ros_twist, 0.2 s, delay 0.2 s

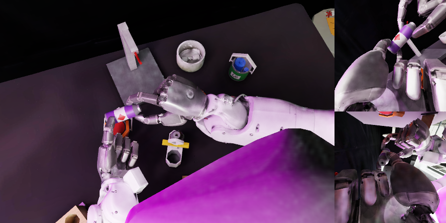R 417 94 187, 25 88 -40, -64 -16 -75, 30, tips -42 -77 194, -39 -120 199, -24 -81 96, -2 -80 90, 17 -88 80. L 414 149 180, 75 -41 53, 51 -16 -85, 29, tips -43 77 187, -42 122 193, -24 86 93, -4 87 86, 15 92 76. Camera 187 88 795, 31 -10 -94, -31 -95 0

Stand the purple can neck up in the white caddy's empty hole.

right_twist: {linear: {x: 0.000, y: 0.000, z: 0.000}, angular: {x: 0.00, y: 0.00, z: 0.00}}
right_gripper: {position: 0.019}
right_thumb: {thumb_x: 0.000, thumb_y: 0.000, thumb_z: 0.000}
right_index: {index_x: 0.000, index_y: 0.000, index_z: 0.000}
right_middle: {middle_x: 0.000, middle_y: 0.000, middle_z: 0.000}
right_ring: {ring_x: 0.000, ring_y: 0.000, ring_z: 0.000}
right_little: {little_x: 0.000, little_y: 0.000, little_z: 0.000}
left_twist: {linear: {x: 0.001, y: 0.001, z: 0.003}, angular: {x: 0.01, y: -0.02, z: 0.01}}
left_gripper: {position: 0.050}
left_thumb: {thumb_x: -0.011, thumb_y: -0.024, thumb_z: 0.004}
left_index: {index_x: -0.011, index_y: 0.030, index_z: 0.005}
left_middle: {middle_x: 0.000, middle_y: 0.000, middle_z: 0.000}
left_ring: {ring_x: 0.000, ring_y: 0.000, ring_z: 0.000}
left_little: {little_x: 0.000, little_y: 0.000, little_z: 0.000}
